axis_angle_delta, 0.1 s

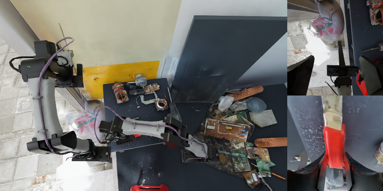R 99 83 379, 2 -6 -100, 96 28 0, 32. L 269 358 654, 46 2 -89, 2 -100 -1, 87. Camera -92 32 1255, 46 -1 -89, 1 -100 2

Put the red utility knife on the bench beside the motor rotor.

right position: 0.3 0.3 -0.9; rotation: 0.91 0.42 -0.07 0.6; gripper: 0.0
left position: 0.0 0.0 0.0
